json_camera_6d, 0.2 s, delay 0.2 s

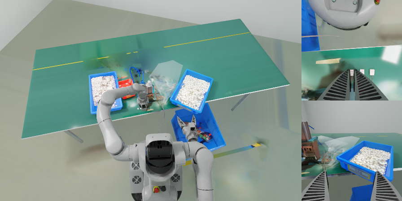R 284 135 1347, -6 -62 78, 100 -7 1, 119. L -69 66 1567, 0 42 91, -99 14 -7, 8. Camera 1417, -1 -48 -87
{"right": {"position": [0.284, 0.135, 1.347], "rotation": [-0.050, -0.779, -0.625, 0.997, -0.075, 0.014], "gripper": 0.119}, "left": {"position": [-0.069, 0.066, 1.567], "rotation": [0.156, 0.897, -0.415, -0.988, 0.140, -0.068], "gripper": 0.008}}

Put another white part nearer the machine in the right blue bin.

{"right": {"position": [0.284, 0.135, 1.347], "rotation": [-0.050, -0.779, -0.625, 0.997, -0.075, 0.014], "gripper": 0.119}, "left": {"position": [-0.062, 0.059, 1.551], "rotation": [0.152, 0.898, -0.414, -0.988, 0.137, -0.066], "gripper": 0.004}}
